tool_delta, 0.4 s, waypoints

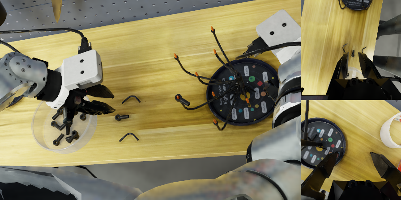R 5 681 352, -17 87 46, 89 -7 45, 82. L -300 635 325, 50 86 4, 14 -3 -99, 24. Camera 697, -30 85 43, 94 33 0

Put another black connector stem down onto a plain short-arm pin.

R495499500500498501500 L486501503500499501501
